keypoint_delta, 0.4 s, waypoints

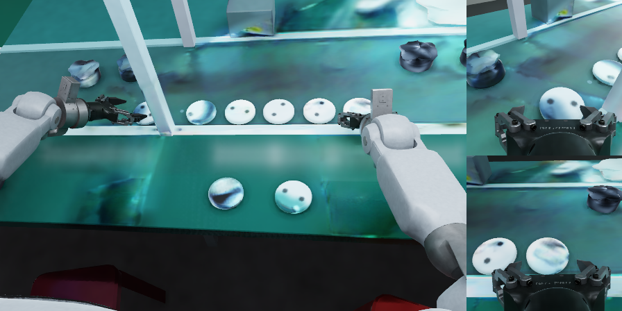R 235 832 721, 6 63 78, 100 0 -8, 95. L -385 832 811, 52 62 58, 74 1 -67, 95. Camera 855, -10 80 59, 99 12 0

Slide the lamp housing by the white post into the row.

R438471396489498499503498504 L469494495461497580404499499
